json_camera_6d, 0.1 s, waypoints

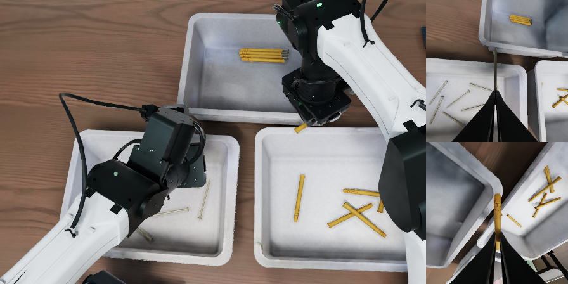R 172 -40 803, 8 51 86, 52 71 -47, 7. L -46 26 787, 22 -17 96, 97 -6 -23, 2. Camera 873, -10 -38 -92
{"right": {"position": [0.172, -0.040, 0.803], "rotation": [0.851, -0.481, 0.213, 0.520, 0.712, -0.471], "gripper": 0.007}, "left": {"position": [-0.046, 0.026, 0.787], "rotation": [-0.092, -0.985, -0.149, 0.971, -0.055, -0.232], "gripper": 0.002}}

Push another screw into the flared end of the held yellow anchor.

{"right": {"position": [0.181, -0.049, 0.788], "rotation": [0.904, -0.397, 0.158, 0.423, 0.781, -0.460], "gripper": 0.000}, "left": {"position": [-0.035, 0.019, 0.782], "rotation": [0.131, -0.959, -0.251, 0.977, 0.168, -0.131], "gripper": 0.000}}
